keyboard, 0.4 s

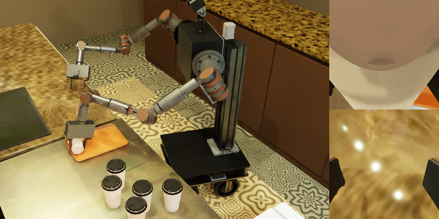R -567 1244 2074, -7 71 -70, -100 -1 9, 72. L -464 1285 1535, -24 96 -14, 86 28 43, 68. Base. Camera 1338, 0 56 83, 100 0 0

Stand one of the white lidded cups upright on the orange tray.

L> d2 r22 i10 j4 x3
